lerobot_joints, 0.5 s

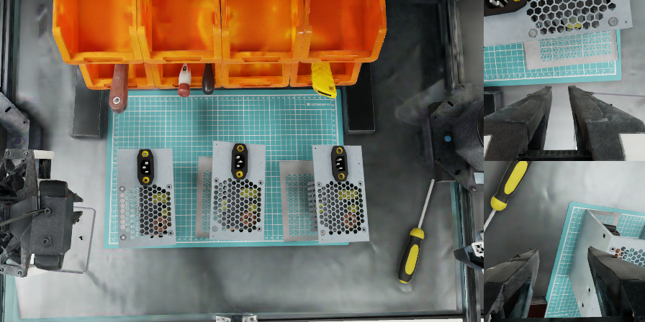R joints 66 -34 38 -16 70 -37, -193 -319 232, -15 34 -93, -25 90 37, 39. L joints -42 -25 38 24 65 -46, -124 223 203, 11 -40 -91, -99 6 -14, 13. Camera -161 1 806, 16 -2 -99, -2 -100 2
{"right_j1.pos": 65.5, "right_j2.pos": -34.2, "right_j3.pos": 38.2, "right_j4.pos": -16.2, "right_j5.pos": 70.0, "right_j6.pos": -36.7, "right_grip.pos": 70, "left_j1.pos": -42.5, "left_j2.pos": -25.3, "left_j3.pos": 38.2, "left_j4.pos": 23.6, "left_j5.pos": 64.8, "left_j6.pos": -45.7, "left_grip.pos": 23}

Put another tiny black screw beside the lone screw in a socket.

{"right_j1.pos": 65.5, "right_j2.pos": -34.2, "right_j3.pos": 38.2, "right_j4.pos": -16.2, "right_j5.pos": 70.0, "right_j6.pos": -36.7, "right_grip.pos": 70, "left_j1.pos": -44.0, "left_j2.pos": -24.7, "left_j3.pos": 47.0, "left_j4.pos": 14.1, "left_j5.pos": 56.5, "left_j6.pos": -35.5, "left_grip.pos": 22}
